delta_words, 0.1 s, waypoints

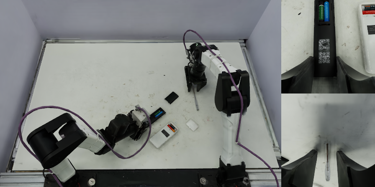R 260 933 591, 0 100 8, 100 0 5, 33. L 5 928 391, 69 45 56, 63 0 -78, 40. Camera 947, 0 86 51, 100 0 0

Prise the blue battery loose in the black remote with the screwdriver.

R up 19 tipaway 0 open 1 L left 16 down 23 near 12 tipnear 4 ccw 1 tipleft 4 close 20
